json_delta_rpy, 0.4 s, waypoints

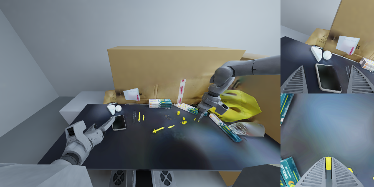R 300 -430 59, 0 0 -100, -53 85 0, 14. L 208 245 152, 92 -4 -39, 11 -93 34, 119. Base. Camera -116 23 578, 83 0 -55, 0 -100 1

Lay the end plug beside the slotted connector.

{"right": {"position": {"x": 21.6, "y": 136.6, "z": 19.3}, "rotation": {"roll": -0.2, "pitch": 0.1, "yaw": -0.5}, "grip": 0.08}, "left": {"position": {"x": 0.1, "y": 0.0, "z": -0.1}}, "base": {"forward": 0.0, "left": -0.1, "turn_left": 0.0}}
